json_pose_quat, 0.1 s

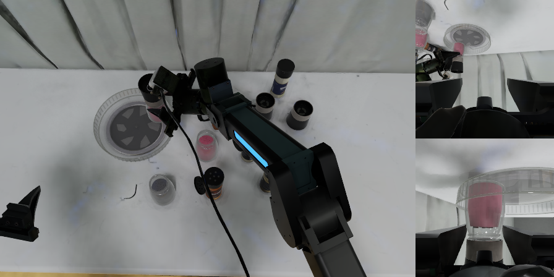R 559 141 71, 27 85 -45, -96 29 -3, 51. L 283 307 244, 81 -12 -58, 15 99 0, 68. Camera 149 1 719, 44 2 -90, 3 -100 -1
{"right": {"position": [0.559, 0.141, 0.071], "rotation": [0.430, -0.512, 0.679, 0.304], "gripper": 0.051}, "left": {"position": [0.283, 0.307, 0.244], "rotation": [0.457, 0.065, 0.887, -0.034], "gripper": 0.068}}

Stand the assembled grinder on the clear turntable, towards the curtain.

{"right": {"position": [0.557, 0.141, 0.066], "rotation": [0.426, -0.511, 0.681, 0.306], "gripper": 0.059}, "left": {"gripper": 0.070}}
